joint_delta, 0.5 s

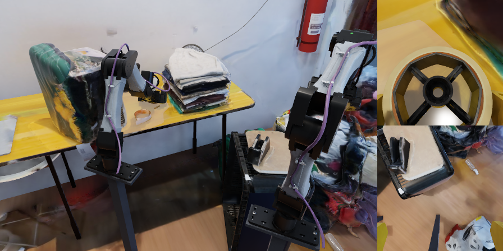R joints -13 77 96 -83 -6 -11, 274 -358 294, 44 1 -90, -1 -100 -2, 93. L joints 11 122 62 24 -3 -2, 516 422 19, 78 21 -59, 26 -97 0, 89. Camera -568 -247 721, 75 33 -57, 40 -92 0

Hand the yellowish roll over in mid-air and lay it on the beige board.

R606352246685440439500 L504364416449568548459
